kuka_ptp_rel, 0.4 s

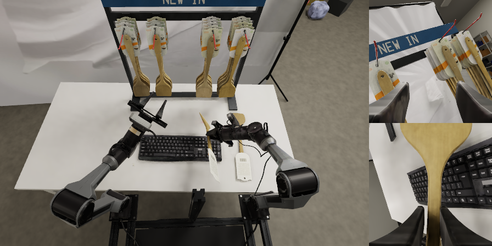R joints 1 84 -46 64 48 -6, 284 -98 184, 26 73 -63, -30 -56 -77, 15. L joints -22 69 -34 17 -56 13, 315 121 417, 73 -55 41, -36 -82 -45, 50. Camera -146 24 1016, 51 0 -86, 0 -100 0

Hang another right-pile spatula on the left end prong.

R: PTP_REL {A1 5.82, A2 7.27, A3 -9.91, A4 1.83, A5 5.47, A6 7.96}
R: GRIP(0.0)
L: PTP_REL {A1 5.80, A2 -8.92, A3 7.23, A4 17.15, A5 -3.07, A6 -7.83}
L: GRIP(50.2)
